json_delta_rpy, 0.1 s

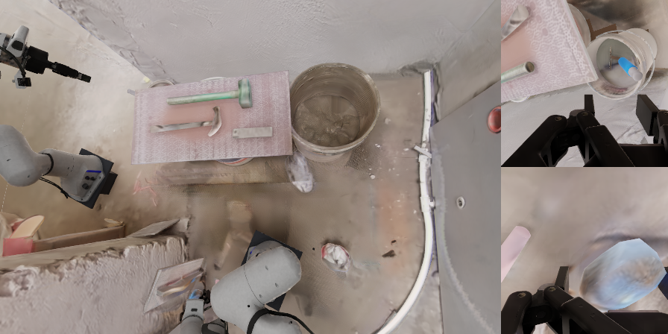R -315 -240 16, 2 36 -93, -88 44 15, 89. L 350 349 438, 15 -57 -81, 7 82 -56, 48. Camera 225 -518 1149, 7 25 -97, 39 -90 -20

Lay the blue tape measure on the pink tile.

{"right": {"rotation": {"roll": -0.2, "pitch": -0.1, "yaw": -0.1}, "grip": 0.55}}
